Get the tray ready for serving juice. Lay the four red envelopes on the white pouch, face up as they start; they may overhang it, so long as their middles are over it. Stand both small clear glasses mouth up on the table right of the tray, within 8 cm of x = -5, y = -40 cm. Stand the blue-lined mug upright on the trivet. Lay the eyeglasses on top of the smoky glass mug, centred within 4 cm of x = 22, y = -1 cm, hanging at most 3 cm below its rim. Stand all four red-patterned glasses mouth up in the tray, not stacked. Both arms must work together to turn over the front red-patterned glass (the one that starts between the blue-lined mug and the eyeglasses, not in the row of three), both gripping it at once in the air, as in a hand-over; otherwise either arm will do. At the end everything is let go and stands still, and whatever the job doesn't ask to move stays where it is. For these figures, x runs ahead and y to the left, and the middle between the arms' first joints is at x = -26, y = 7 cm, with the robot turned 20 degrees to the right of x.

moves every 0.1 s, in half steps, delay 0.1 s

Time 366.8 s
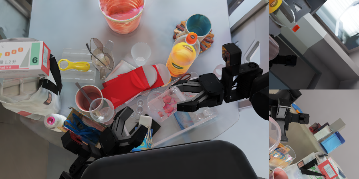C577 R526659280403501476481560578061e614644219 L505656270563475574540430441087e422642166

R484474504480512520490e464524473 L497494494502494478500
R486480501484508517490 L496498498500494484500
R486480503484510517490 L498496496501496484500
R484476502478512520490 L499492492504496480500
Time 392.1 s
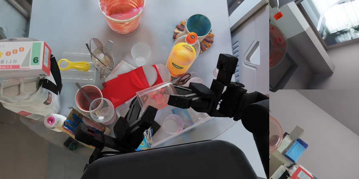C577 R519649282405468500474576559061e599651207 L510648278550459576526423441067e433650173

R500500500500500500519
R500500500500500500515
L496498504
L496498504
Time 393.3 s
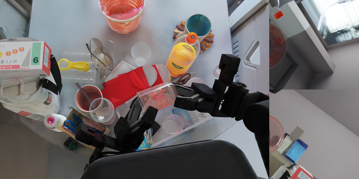C577 R521649281405468499473576559078e600651206 L511648278550459576526424441067e433650173

R530514503500500496500 L504502502499502506490
R530512503 L504500502501504506490
R524510502 L504500502501502506490
R522512504505498494500 L506500505501504510490
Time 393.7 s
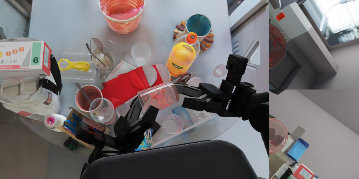C577 R527651282405469499474576559078e604649207 L511649278552461575528424441067e432650174

R524514506509496491500 L510502505499506516490
R527514509511496489500 L509502507500506518490
R525514508509496491500 L507502507500506516490
R523514510511496487500 L509504507500508518490
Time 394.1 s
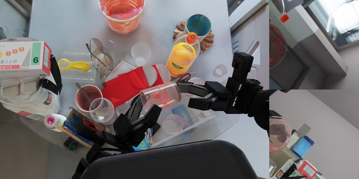C577 R531654283403474495477574563078e607647209 L513650279559467574533427440067e428649176

R523516514514494483500 L511502509502508522490
R523516514516492483500 L511502509502508524490
R515512509511494489500 L507500507500506516490
R515512509511496489500 L507500507500506516490
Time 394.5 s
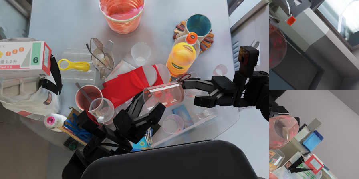C577 R536657285402485489482570569078e612645214 L515651281567476570540432439067e423648180

R519516510513494485500 L511504509500508522490
R521516512516492483500 L509502511502508524490
R515510509511494489500 L505498509502506516490e487496513
R515510509509494489500 L507500507502506516490
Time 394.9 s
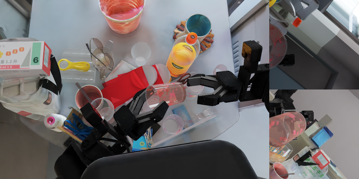C577 R539660287401496484485565574078e615643217 L518652282573486567545437437067e419647184

R519516510513494485500 L509504509500506520490
R523516512516494483500 L509502511500508522490
R515512509509494489500 L505498509502506516490
R515512509509494489500 L507498509502506516490
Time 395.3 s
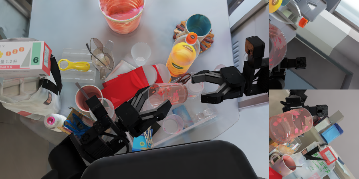C577 R543663289402507480488560579078e618640221 L520653283578496563550443435067e416647188

R519514510513494485500 L511506509500508520490
R523516512516492483500 L511504511502508522490
R515510509511494489500 L507500507502504516490
R515510509511494489500 L509504507502506516490
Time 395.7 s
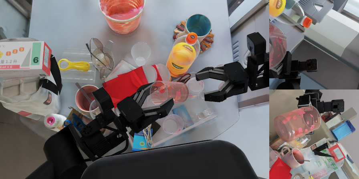C577 R546666291404518477490554584078e621638224 L522655285581506559553450432067e414646194

R519516510513494485500 L513514507500508520490
R523518512516494483500 L513512511502508522490
R515512507509494489500 L509504509502506516490
R515510509509494489500 L511506509500506516490
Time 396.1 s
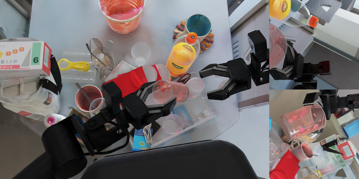C577 R550669293408529476492547588078e623636226 L524658286582517555556457429067e414646200

R519514512513494485500 L513516509500508520490
R523516512516492483500 L517516514502508522490
R517512508511494487500 L511510511503504514490e514508525
R517512510509494487500e515480511 L511510511503506514490e516508526
